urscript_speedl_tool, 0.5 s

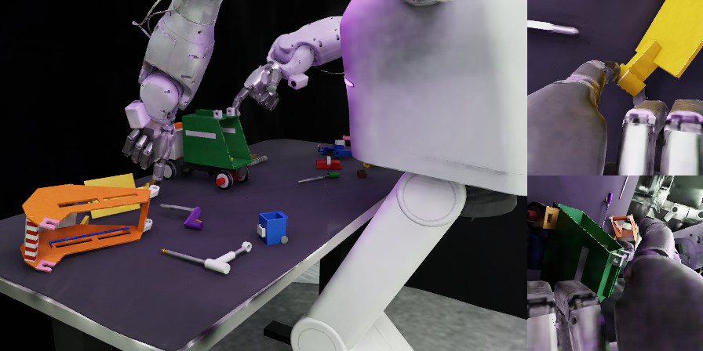R -13 156 1255, 2 53 -85, 76 -56 -33, 92, tips -52 -42 201, -53 -150 200, -18 -75 99, 1 -78 91, 19 -87 80. L -242 296 1000, -22 85 -47, -44 34 83, 24, tips -42 80 196, -42 113 197, -17 75 101, 3 76 93, 21 82 84. Camera 338, 0 26 97, 100 0 0

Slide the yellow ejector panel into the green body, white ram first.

speedl(in_tool([0.000, 0.000, 0.000, 0.00, 0.00, 0.00]), a=5) # right
rq_move(1) # right
set_thumb([0.000, 0.000, 0.000]) # right
set_index([0.000, 0.000, 0.000]) # right
set_middle([0.000, 0.000, 0.000]) # right
set_ring([0.000, 0.000, 0.000]) # right
set_little([0.000, 0.000, 0.000]) # right
speedl(in_tool([0.025, -0.021, -0.124, 0.00, -0.01, 0.00]), a=5) # left
rq_move(255) # left
set_thumb([0.000, 0.000, 0.000]) # left
set_index([0.000, 0.000, 0.000]) # left
set_middle([0.000, 0.000, 0.000]) # left
set_ring([0.000, 0.000, 0.000]) # left
set_little([0.000, 0.000, 0.000]) # left
